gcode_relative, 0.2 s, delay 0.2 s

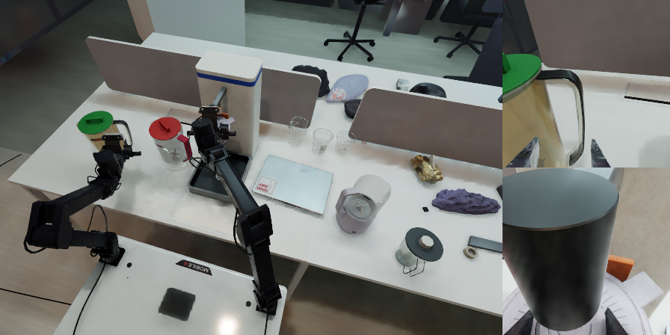R 472 35 331, 91 24 -33, 25 -97 -1, 50. L 377 414 225, 90 43 -10, 41 -90 -14, 36. Camera -210 -290 1056, 58 15 -80, 27 -96 1

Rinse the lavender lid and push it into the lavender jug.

T1 G91 G1 X0.2 Y0.4 Z-1.2 A0.0 B0.0 C0.0 S6.5
T2 G91 G1 X0.0 Y0.0 Z0.0 A0.0 B0.0 C0.0 S36.2
